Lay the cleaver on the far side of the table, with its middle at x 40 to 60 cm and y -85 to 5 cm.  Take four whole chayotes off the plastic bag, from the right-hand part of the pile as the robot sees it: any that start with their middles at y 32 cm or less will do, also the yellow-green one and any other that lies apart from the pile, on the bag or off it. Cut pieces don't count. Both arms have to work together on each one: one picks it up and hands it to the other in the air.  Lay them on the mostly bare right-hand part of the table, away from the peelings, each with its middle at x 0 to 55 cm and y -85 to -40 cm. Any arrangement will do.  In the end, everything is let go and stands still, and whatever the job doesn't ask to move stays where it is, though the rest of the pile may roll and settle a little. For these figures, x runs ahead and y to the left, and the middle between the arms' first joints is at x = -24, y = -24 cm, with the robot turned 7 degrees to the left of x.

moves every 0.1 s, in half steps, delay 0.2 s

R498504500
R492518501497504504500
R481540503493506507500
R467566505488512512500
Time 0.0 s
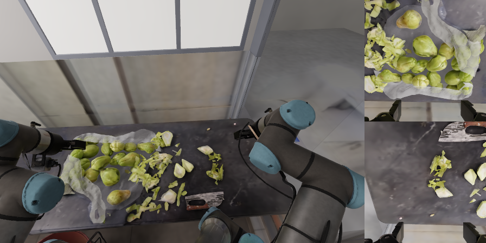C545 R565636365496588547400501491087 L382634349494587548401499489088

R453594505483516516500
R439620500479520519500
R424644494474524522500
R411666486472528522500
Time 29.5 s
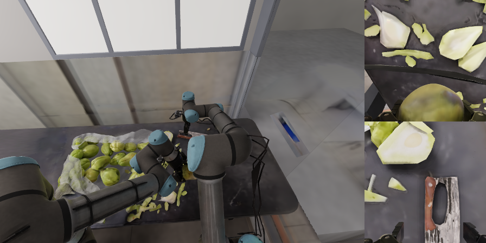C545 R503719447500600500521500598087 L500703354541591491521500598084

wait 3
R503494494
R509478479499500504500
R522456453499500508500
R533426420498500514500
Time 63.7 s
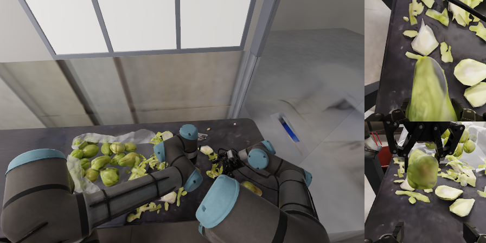C545 R526701357425566494491500600087 L504701352503599488475512596065

R431486477499490504500
R464492486500494502500
R481496493
R490498496
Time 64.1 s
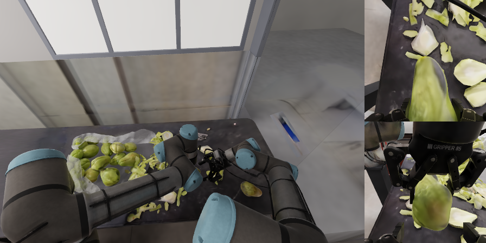C545 R516699354424564489486500599087 L504701352503599488475512596065

R494500497
hold
hold
hold
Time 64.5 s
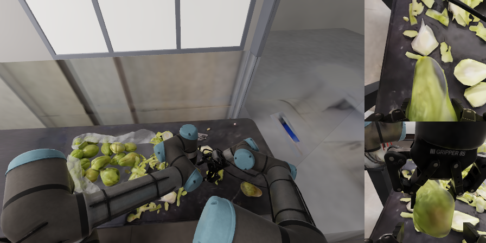C545 R514699354424564489485500599087 L504701352503599488475512596065

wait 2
R500502500
R500504500500502502500
R496510499499504504500
R492516499501504504500
R486520498501504504500
R482522497501504504500
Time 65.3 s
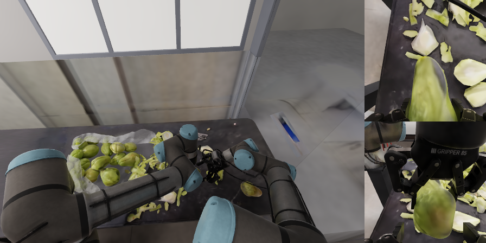C545 R514700353423563489486500599087 L504701352503599488475512596065

R480522497
R476522496
R480518497
R482514497
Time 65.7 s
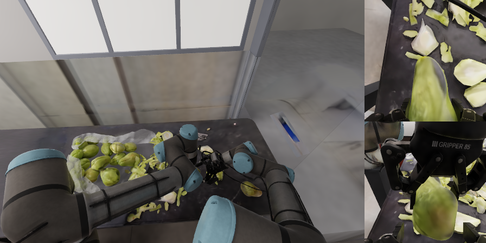C545 R511703353422562491488499599087 L504701352503599488475512596065

R488510498500500500460
R492506499500500500460
R494504499500500500460
R496502499
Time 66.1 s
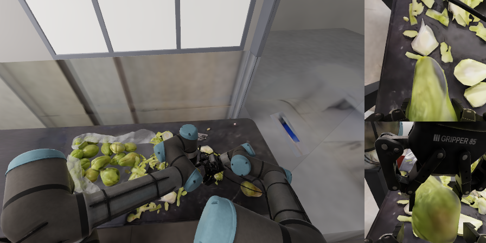C545 R510704353422562491488499599080 L504701352503599488475512596065

R498502500500500500460
R498502500500500500460
R500500500500500500460 L502500500500500498523
R500500500500500500460 L502498500500500498523
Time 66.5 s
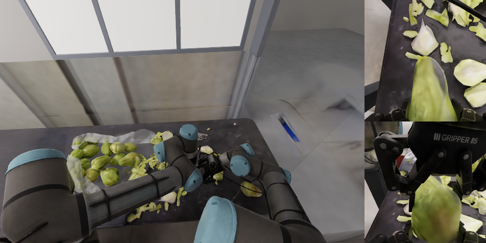C545 R510704353422562491488499599064 L504701352502599488475512596065

L502498500500500498523
L502498500500500498523
L500496500500500500519
L498494502
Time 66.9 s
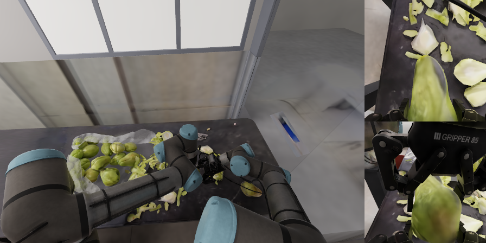C545 R509704353422562491488499599064 L504701352503599488475512596085

R502498500 L498486502
R504496501 L498480502
R506496501 L499480504
R512492504 L499476504
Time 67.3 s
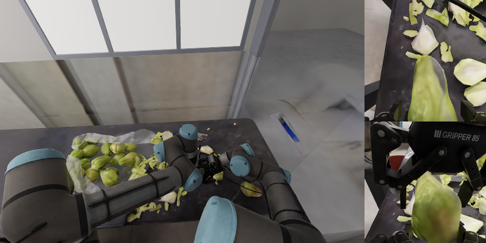C545 R509704353422562491488499599064 L504700352503599488475513596087

R515488505 L499472504
R522484503 L497468506
R524482504 L497466506
R526480504 L497464506
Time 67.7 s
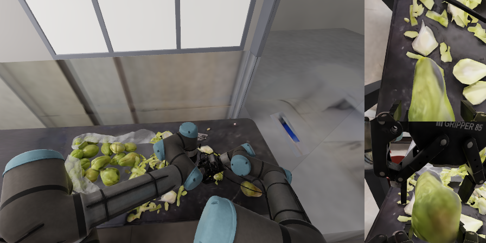C545 R511703353422562491488499599064 L504697352503599488475513596087

R526480504 L499464506
R524482504 L499470504
R520484503 L499474504
R514490502 L499482504
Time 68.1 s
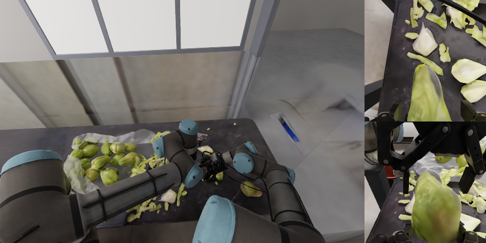C545 R514701353422562491488499599064 L504693353503599488475513596087

R510494502 L500490502
R506496503 L500494502
R504498503
hold
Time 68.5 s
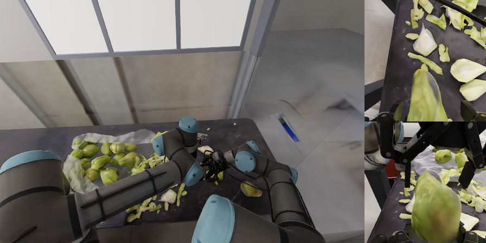C545 R515700353422562491488499599064 L504691353503599488475513596087

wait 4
R516506513498504500490
R561518548498518498490
R631540592496538497490
R716566632495560495490
R693560612495552495490
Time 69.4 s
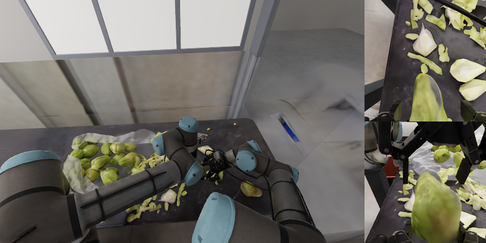C545 R519701357422563494492499600064 L504691353503599488475512596087

R757580618495566495490
R698562580495550495490
R759582578495562495490
R700564552494548497490
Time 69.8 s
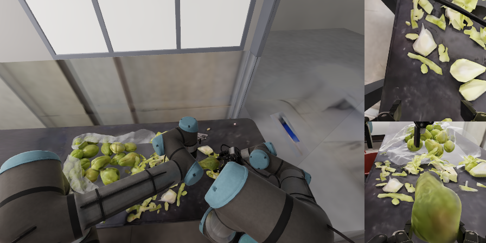C545 R545709372424564512516501599064 L504691353503599488475512596087

R752582542495560495490
R694564525496546497490
R729578510494552497490
R729580496494552497490
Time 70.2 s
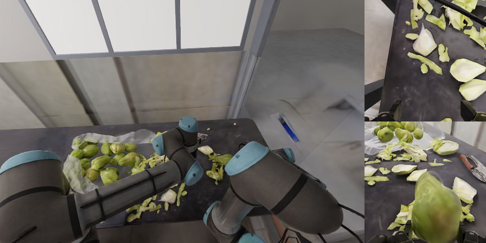C545 R573717379430566527538503592064 L504691353503599488475512596087

R702572488494546497490
R648554487496534499490
R591534488498522500490
R548520491500512500490
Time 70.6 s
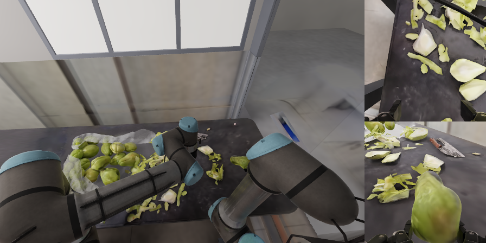C545 R600727378438568540557504582064 L504691353503599488475512596087

R521510495500506500490
R509506497
hold
hold
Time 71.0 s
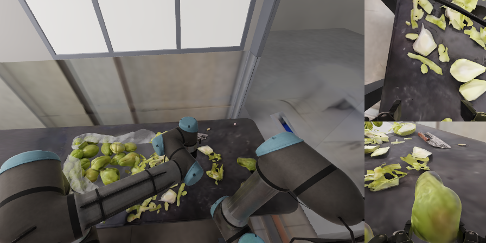C545 R604728378440568542560503580064 L504691353503599488475512596087

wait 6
L490502511
L459506540501494504500
L412514581500488510500
L350524628499478516500
